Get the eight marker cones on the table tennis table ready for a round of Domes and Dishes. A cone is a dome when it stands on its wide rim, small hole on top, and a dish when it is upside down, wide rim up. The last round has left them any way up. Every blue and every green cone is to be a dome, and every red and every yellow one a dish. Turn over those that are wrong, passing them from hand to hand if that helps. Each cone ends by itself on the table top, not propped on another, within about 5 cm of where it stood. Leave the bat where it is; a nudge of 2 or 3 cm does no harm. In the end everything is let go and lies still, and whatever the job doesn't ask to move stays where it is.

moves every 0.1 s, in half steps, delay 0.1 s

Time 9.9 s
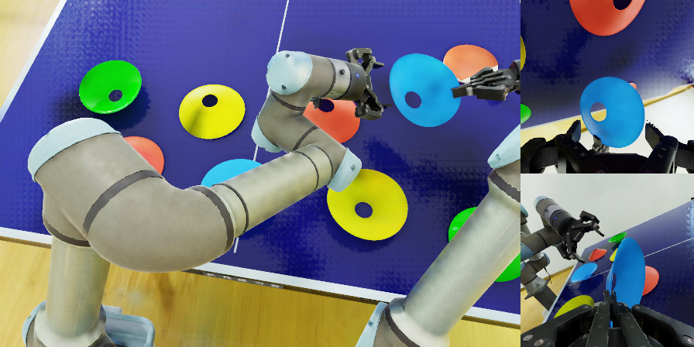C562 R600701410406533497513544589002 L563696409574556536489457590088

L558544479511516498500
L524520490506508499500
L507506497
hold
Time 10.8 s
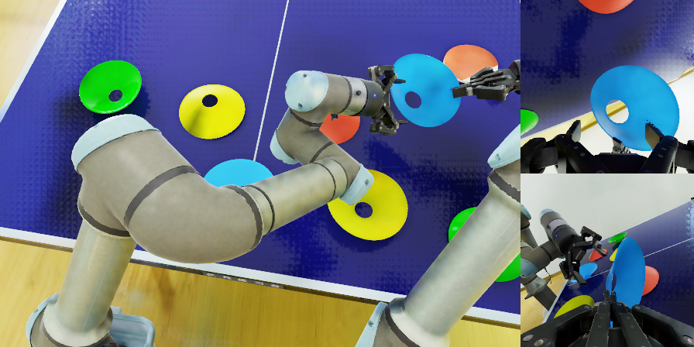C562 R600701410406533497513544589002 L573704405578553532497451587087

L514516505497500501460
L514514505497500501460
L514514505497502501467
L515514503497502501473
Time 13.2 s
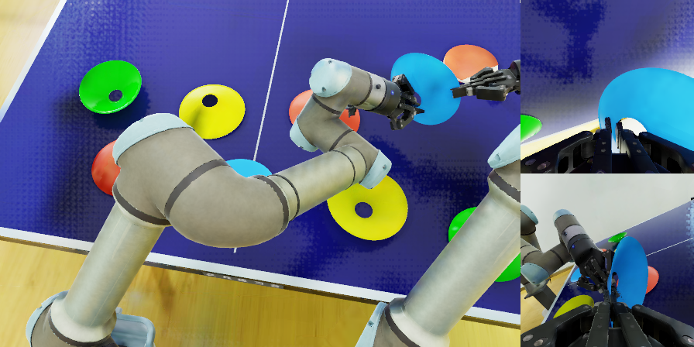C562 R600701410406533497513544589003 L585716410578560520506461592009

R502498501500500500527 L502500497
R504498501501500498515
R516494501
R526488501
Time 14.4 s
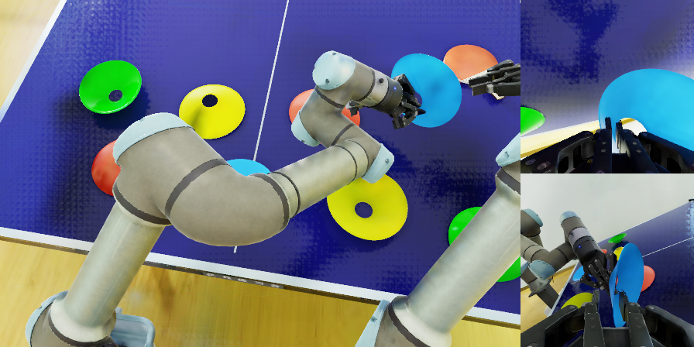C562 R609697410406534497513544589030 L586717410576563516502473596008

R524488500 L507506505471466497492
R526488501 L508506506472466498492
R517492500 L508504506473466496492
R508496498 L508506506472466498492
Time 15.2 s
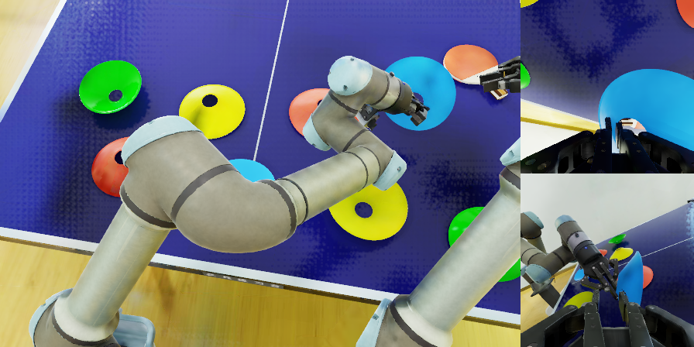C562 R614694410406533497513544589030 L589719411570567524460508591008

L511514505475464495492
L513512506475464495492
L513514506475464495492
L512514508475466495492
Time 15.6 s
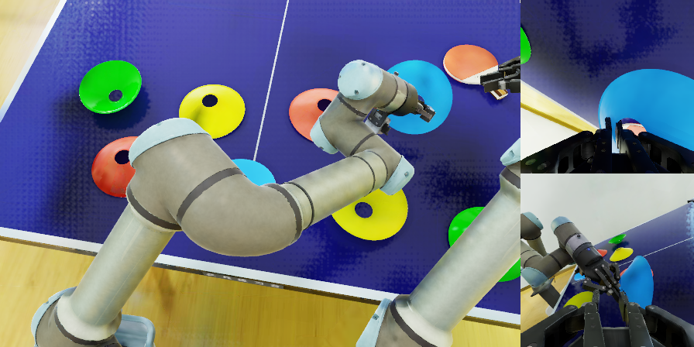C562 R614694410406533497513544589030 L591721413566569529442523578008

L512516508476464493492
L512516508476464493492
L512516508476462493492
L513514509476464493492
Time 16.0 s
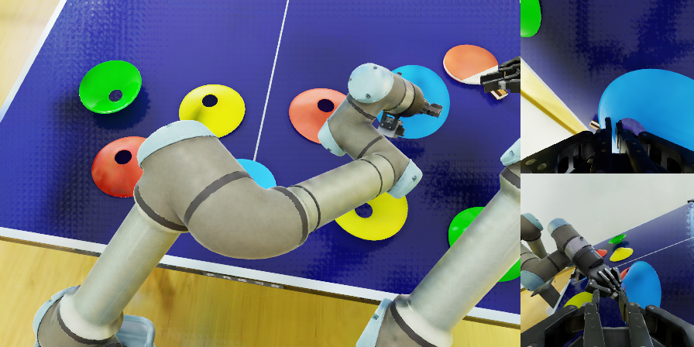C562 R614694410406533497513544589030 L593723414562571532428537558008

L514516507477464491492
L514516507477464491492
L514518507478462490492
L513518509480462491492
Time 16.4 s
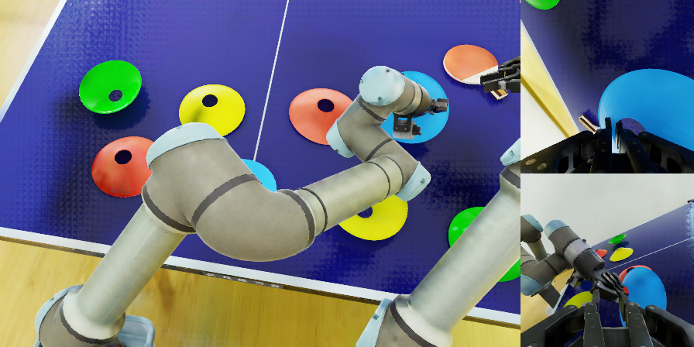C562 R614694410406533497513544589030 L595725415558573535419548535008

L513518509480462491492
L514518507480462491492
L516520508479462488492
L516520508481462489492
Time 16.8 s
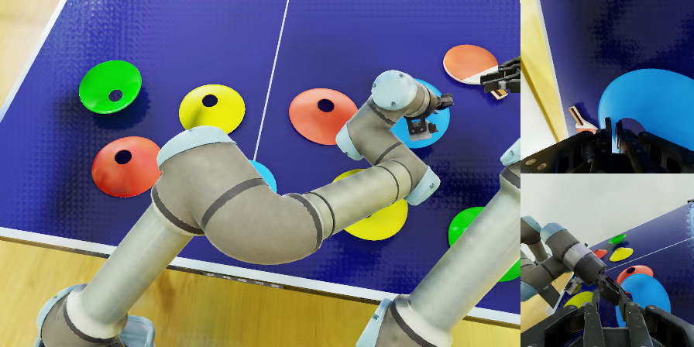C562 R614694410406533497513544589030 L598727417554574539417556508008

L515520510481462489492
L516520508481462489492
L515522510482462488492
L516522508482462488492
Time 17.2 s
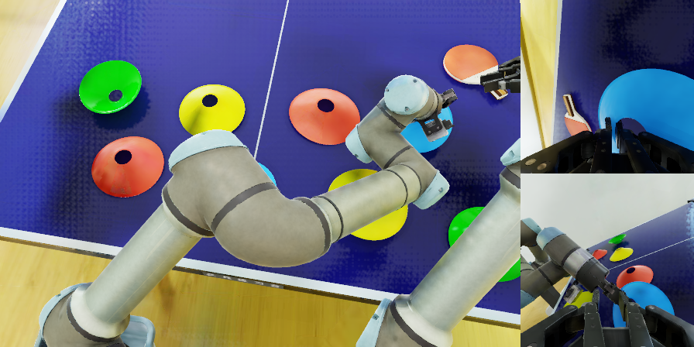C562 R614694410406533497513544589030 L600730418550576543423561482008

L516524508482462488492
L516524508483462486492
L513524509485462487492
L513526509485460487492
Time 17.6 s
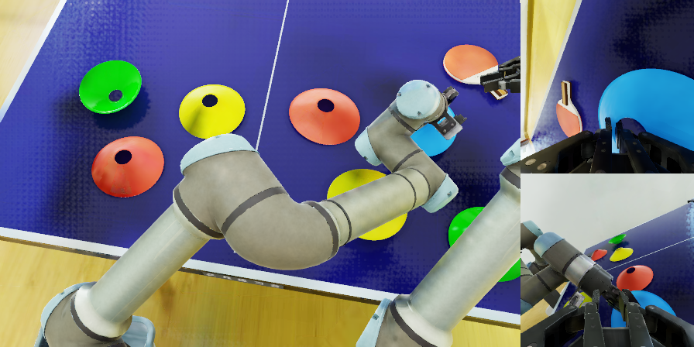C562 R614694410406533497513544589030 L603733420545576546436564458008

L514528507488468489492
L514528507490476490492
L507520505496488495492
L505520503497494498492
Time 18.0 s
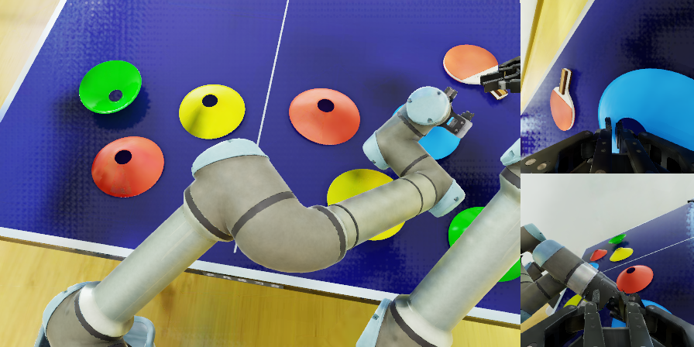C562 R614694410406533497513544589030 L606737421542577548449564442008

L503522502
L504524501
L502520501
L500518500
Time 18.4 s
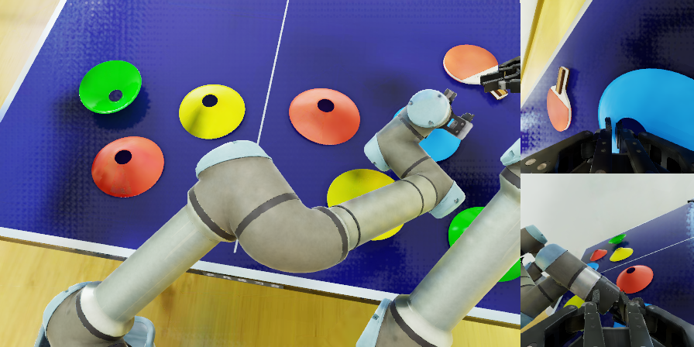C562 R614694410406533497513544589030 L606740422541577548450564441008

L500518500500500500514
L500516500500500500510
L498518499500500500510
L497518498
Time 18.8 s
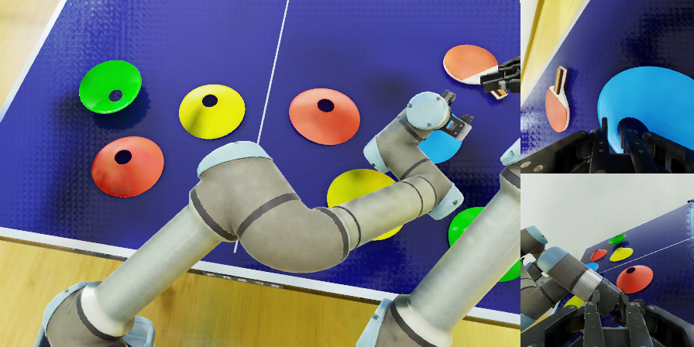C562 R614694410406533497513544589030 L606742422542577549451564441018

L495510497
L495504494
L495498494
L496490495
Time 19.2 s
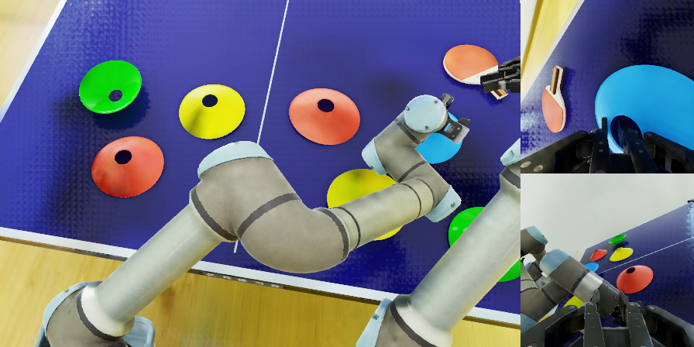C562 R614694410406533497513544589030 L606744421541577548450564441018

L497490498
L496492495
L498492496
L498492496
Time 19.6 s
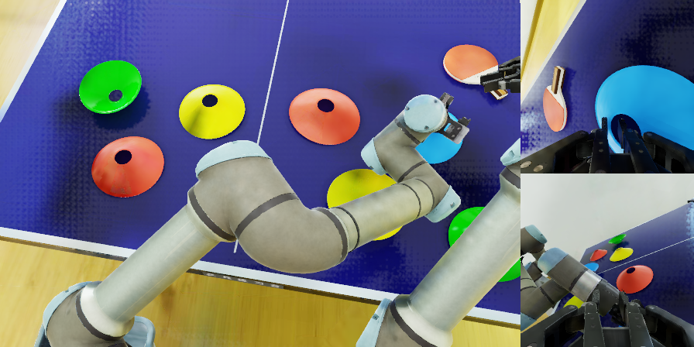C562 R614694410406533497513544589030 L605743420541577548450564441018

L497492498
L497494498
L497494498
L499494497
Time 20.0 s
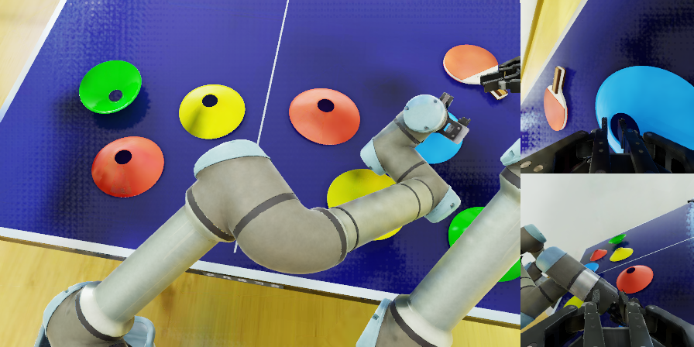C562 R614694410406533497513544589030 L605742420541577548450564441018

L498492496
L498494496
L497494498
L497494498
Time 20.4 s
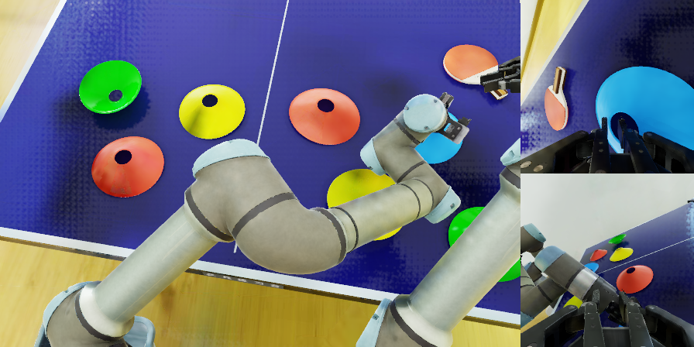C562 R614694410406533497513544589030 L604741419541577548450564441018

L497492498
L499494497
L501496498
hold
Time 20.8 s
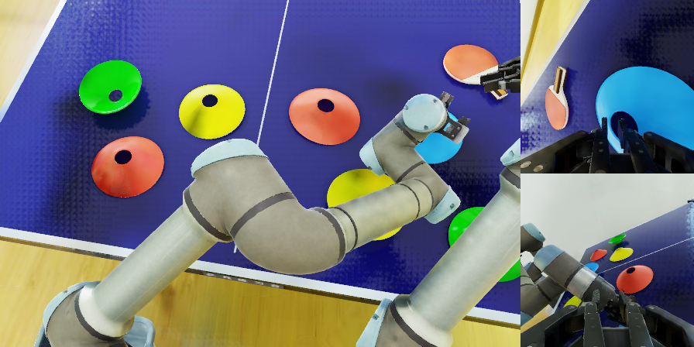C562 R614694410406533497513544589030 L604740419541577548451564441018

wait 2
R500492500 L495488497
R500482500 L491478492
R500474500 L489470488
R500482500 L494480491
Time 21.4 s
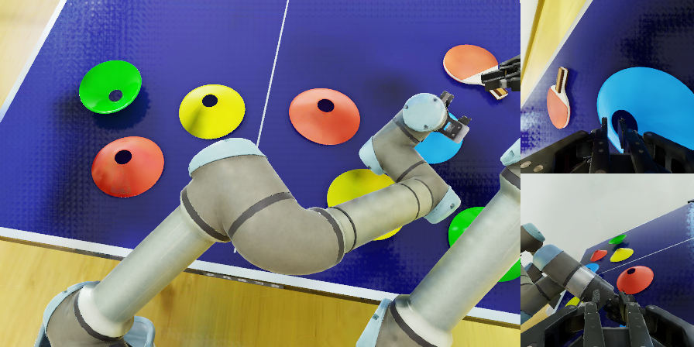C562 R614692410406533497513544589030 L603738418542577549451564441018

R500486500 L494484491
R500486500 L493486493
R500488500 L493486493
R500494500 L497494498
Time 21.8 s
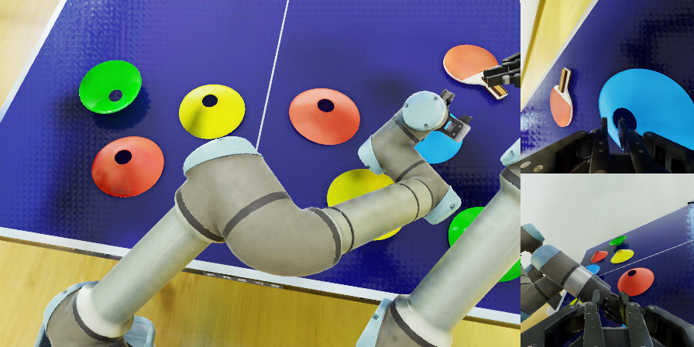C562 R614689410406533497513544589030 L602734417542577549451564441018

hold
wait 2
L462502517498500503500
L363502559495500507500
L241502597492500512500
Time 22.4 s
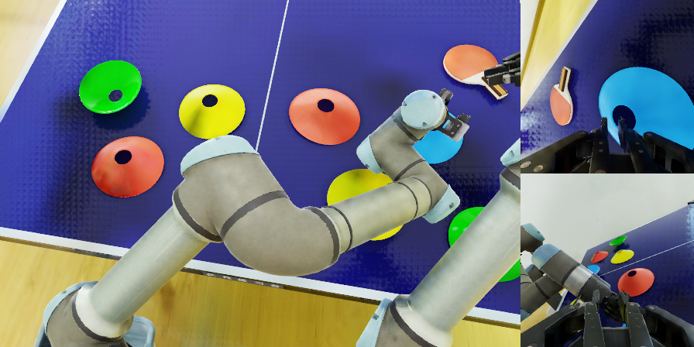C562 R614689410406533497513544589030 L598734418541578548450563441018

L292498574494500508500
L269498558493500507500
L271500538492500504500
L294500532493500503500
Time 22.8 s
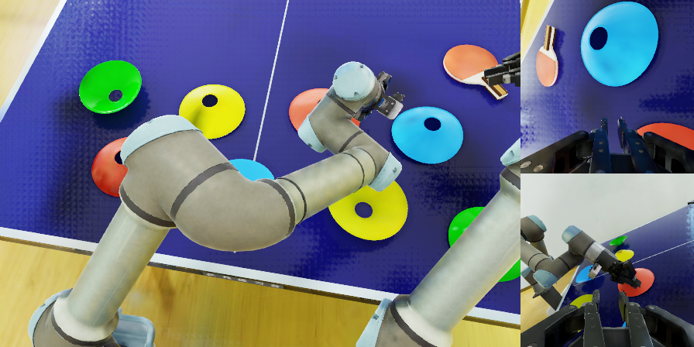C562 R614689410406533497513544589030 L565734429537581545447558439018

L384496510
L462500503
L467502502
hold
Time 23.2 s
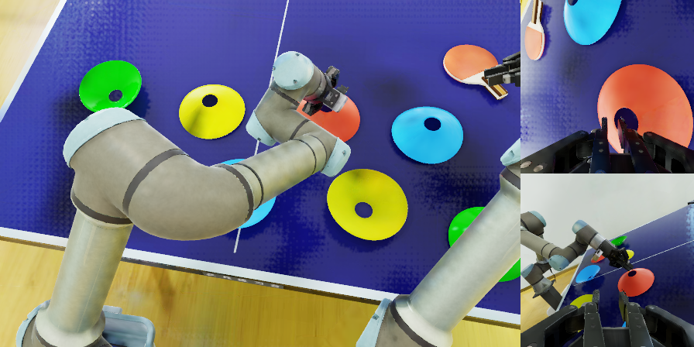C562 R614689410406533497513544589030 L534735433536583543446556437018

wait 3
L504510505499500502507
L506518509497500501507
L507528512497500501507
L507530512
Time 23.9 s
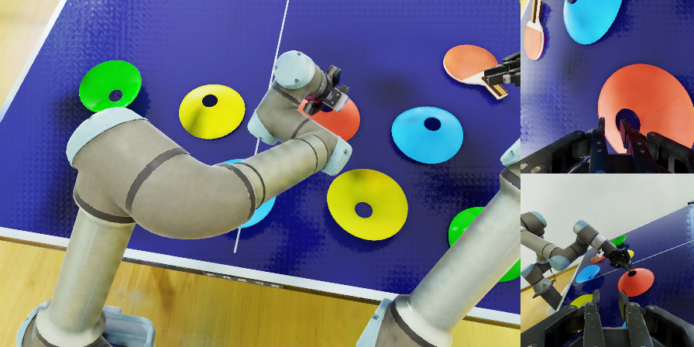C562 R614689410406533497513544589030 L535736434536583542446555437024

L507530514
L510528514
L508528513
L508528513
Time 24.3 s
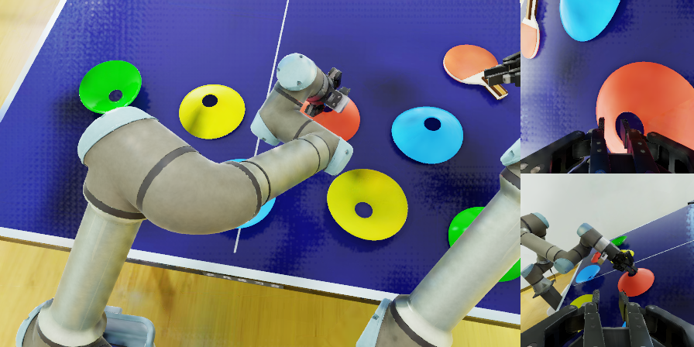C562 R614689410406533497513544589030 L537741437536583542446555436025

L509524511
L508520510
L503514507
L502510504
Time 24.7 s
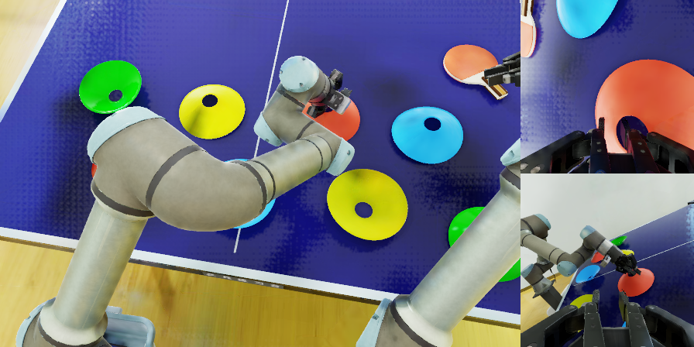C562 R614689410406533497513544589030 L538744438536583542446555436025

L501504503500500500475
L501502503500500500475
L500502500499500502476
L500502500499500502492
